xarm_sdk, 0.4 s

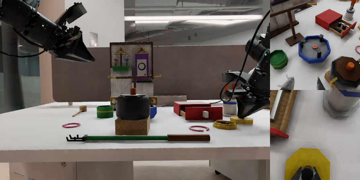R 465 -312 29, 56 11 -82, 19 -98 0, 12. L 407 123 189, 66 -63 -42, -69 -72 0, 28. Camera -32 -14 118, 100 3 -3, 3 -100 -2
right.set_servo_cartesian([465.3, -311.6, 28.7, -179.7, -34.7, 10.7])
right.set_gripper_position(121)
left.set_servo_cartesian([406.7, 122.5, 188.6, 179.7, -65.2, -43.4])
left.set_gripper_position(270)

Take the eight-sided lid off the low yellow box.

right.set_servo_cartesian([464.6, -312.0, 25.8, -179.8, -34.8, 11.1])
right.set_gripper_position(0)
left.set_servo_cartesian([406.9, 122.7, 188.6, 179.7, -65.2, -43.4])
left.set_gripper_position(276)
